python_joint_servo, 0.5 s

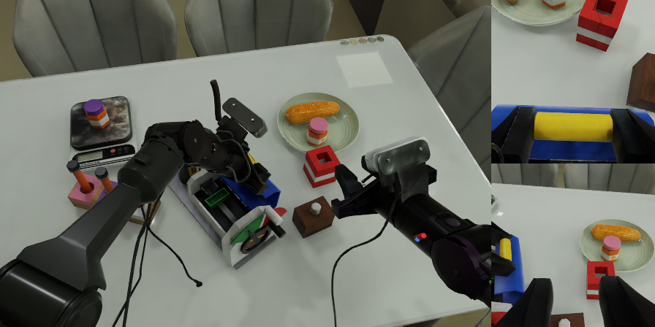R joints 9 62 -37 7 5 -6, 329 -215 239, 88 21 -44, 23 -97 -1, 31. L joints -36 124 -108 -24 46 38, 431 -72 140, 30 -54 -79, -87 -50 1, 48. Camera 13 7 743, 57 -9 -82, -16 -99 0
right.servo_j([0.160, 1.075, -0.652, 0.125, 0.091, -0.097])
right.gripper.move(0.031)
left.servo_j([-0.621, 2.157, -1.884, -0.424, 0.803, 0.663])
left.gripper.move(0.048)

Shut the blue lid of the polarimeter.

left.servo_j([-0.494, 1.889, -1.288, -0.695, 0.592, 1.091])
left.gripper.move(0.036)
